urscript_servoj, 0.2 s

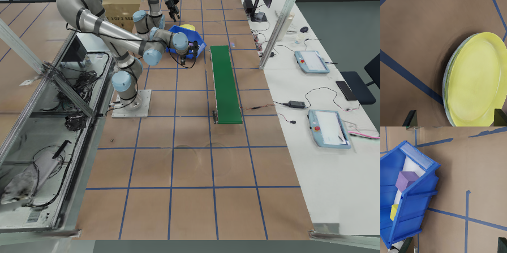R joints 78 -105 126 -101 -49 -17, 377 -141 240, 0 67 -75, -1 -75 -67, 87. L joints -7 -94 -133 -73 60 51, 295 604 74, 43 -49 -76, 50 -57 65, 82. Camera 433 -1118 967, -1 50 -87, 100 0 -2
servoj([1.3528, -1.8325, 2.1954, -1.7582, -0.8597, -0.3041]) # right
rq_move(2) # right
servoj([-0.1220, -1.6393, -2.3189, -1.2671, 1.0485, 0.8910]) # left
rq_move(17) # left

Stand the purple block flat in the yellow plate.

rq_move(1) # right
servoj([-0.1343, -1.6362, -2.3136, -1.2696, 1.0564, 0.8859]) # left
